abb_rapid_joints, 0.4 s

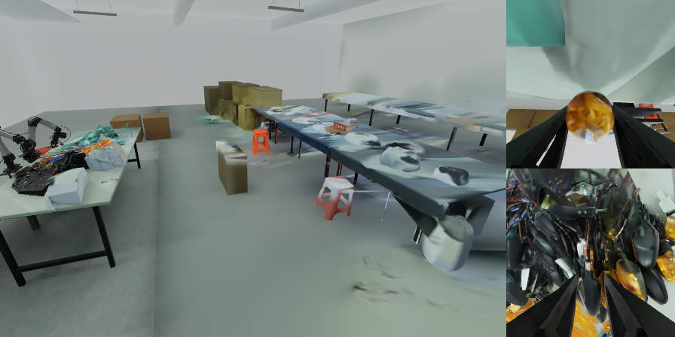R joints -17 75 49 -44 18 81, 254 -361 123, 24 -40 -89, -94 13 -31, 35. L joints 37 108 66 -72 -11 26, 162 395 51, -42 -8 -90, 15 -99 2, 54. Camera 1726 -3287 1052, 27 88 -39, 95 -30 0
T_ROB_R: MoveAbsJ [-16.8,74.5,49.1,-43.6,18.4,81.4], vmax, fine, tool0;
T_ROB_R: g_MoveTo 34.9;
T_ROB_L: MoveAbsJ [37.3,107.6,65.9,-71.5,-10.9,26.5], vmax, fine, tool0;
T_ROB_L: g_MoveTo 53.6;

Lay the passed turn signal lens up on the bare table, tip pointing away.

T_ROB_R: MoveAbsJ [-19.1,78.1,44.8,-33.7,15.5,76.0], vmax, fine, tool0;
T_ROB_R: g_MoveTo 33.7;
T_ROB_L: MoveAbsJ [37.2,109.4,64.0,-65.7,-10.7,26.4], vmax, fine, tool0;
T_ROB_L: g_MoveTo 12.9;
